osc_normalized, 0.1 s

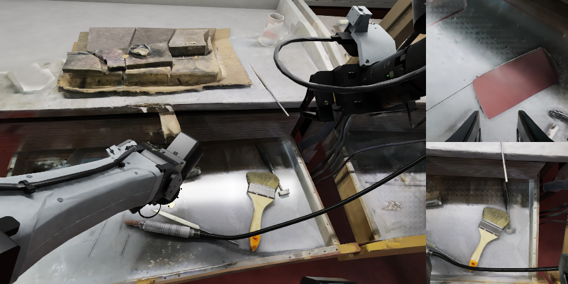R 275 -275 368, 46 1 -89, 1 -100 0, 98. L 312 81 103, 46 38 -80, 56 -82 -7, 29. Camera 57 -2 622, 55 -20 -81, -20 -97 10

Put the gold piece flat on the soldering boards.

[0.000, 0.000, 0.000, 0.000, 0.000, 0.000, -1.00, -0.024, -0.048, -0.031, -0.007, 0.007, 0.019, 0.39]
